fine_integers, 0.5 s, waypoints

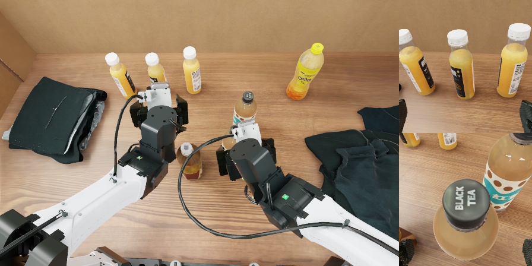R 305 -50 165, 77 21 -61, 27 -96 0, 91. L 414 159 210, 94 19 -28, 17 -98 -10, 91. Camera 49 8 752, 44 7 -89, 4 -100 -6
30503,-4975,16468,-26911,-3700,-13324,9114,41438,15912,20959,-23745,-1235,-17624,9097

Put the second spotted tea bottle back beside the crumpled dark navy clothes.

33446,-3458,13068,-27111,-3723,-13159,9169,41468,15863,20867,-23813,-1237,-17522,9180
